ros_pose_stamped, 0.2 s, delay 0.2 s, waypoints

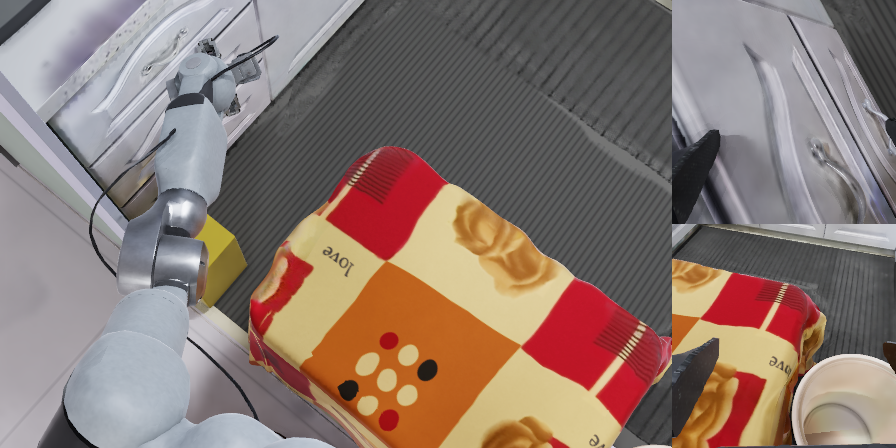R 307 -326 230, 79 23 -56, 28 -96 0, 100. L 543 680 -58, 36 40 -84, -40 -75 -53, 99. Camera 99 31 1272, 25 20 -95, 63 -78 0
right_pose: {position: {x: 0.3075, y: -0.3260, z: 0.2295}, orientation: {x: -0.875, y: -0.125, z: -0.463, w: 0.067}}
right_gripper: {position: 0.1004}
left_pose: {position: {x: 0.5434, y: 0.6800, z: -0.0580}, orientation: {x: -0.927, y: 0.248, z: -0.128, w: 0.250}}
left_gripper: {position: 0.0995}

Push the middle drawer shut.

left_pose: {position: {x: 0.5433, y: 0.6843, z: -0.0589}, orientation: {x: -0.927, y: 0.248, z: -0.127, w: 0.251}}
left_gripper: {position: 0.1004}
